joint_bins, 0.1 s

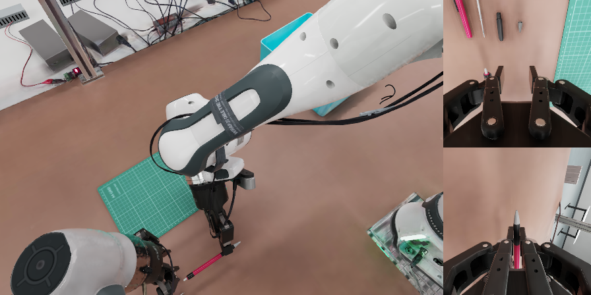R joints 34 34 11 -111 37 109 116, 233 -71 81, -76 19 -62, -64 0 77, 10. L joints -57 13 -2 -138 -28 161 -123, 275 49 100, -2 -26 -97, 100 -2 -2, 36. Camera 153 -4 764, 39 -26 -88, -55 -84 0

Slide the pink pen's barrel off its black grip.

128 128 128 128 128 128 128 0 127 128 126 130 125 128 127 104
